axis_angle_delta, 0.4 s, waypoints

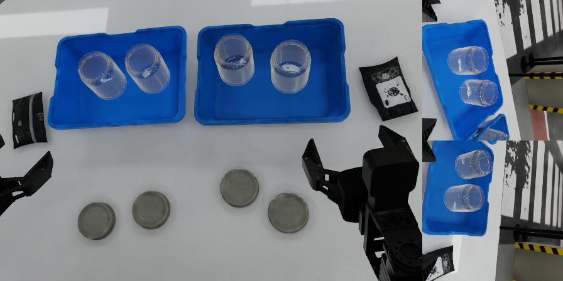R 360 -291 233, 87 16 -47, 18 -98 0, 100. L 353 245 224, 83 -24 -51, -30 -95 -3, 100. Camera 148 -190 841, 30 17 -94, 3 -99 -16

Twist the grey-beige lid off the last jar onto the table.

right position: -0.4 -0.3 0.3; rotation: 0.00 0.26 -0.97 1.1; gripper: 10.0
left position: 0.8 4.2 1.1; rotation: -0.23 -0.27 0.93 7.4; gripper: 9.9
